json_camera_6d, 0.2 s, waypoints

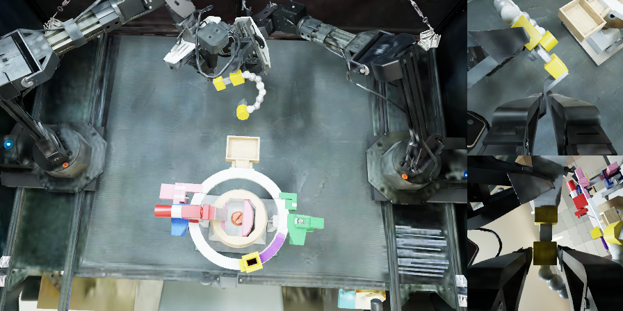R 8 -181 810, -45 79 -43, 39 60 70, 26. L -52 -188 847, 39 62 68, -64 71 -28, 2. Camera 1008, 0 -27 -96
{"right": {"position": [0.008, -0.181, 0.810], "rotation": [-0.806, -0.149, 0.573, 0.387, 0.601, 0.700], "gripper": 0.026}, "left": {"position": [-0.052, -0.188, 0.847], "rotation": [0.660, 0.327, -0.676, -0.642, 0.713, -0.283], "gripper": 0.002}}

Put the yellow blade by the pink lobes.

{"right": {"position": [0.008, -0.180, 0.810], "rotation": [-0.806, -0.147, 0.574, 0.388, 0.601, 0.699], "gripper": 0.000}, "left": {"position": [-0.043, -0.189, 0.843], "rotation": [0.666, 0.323, -0.673, -0.637, 0.716, -0.287], "gripper": 0.000}}
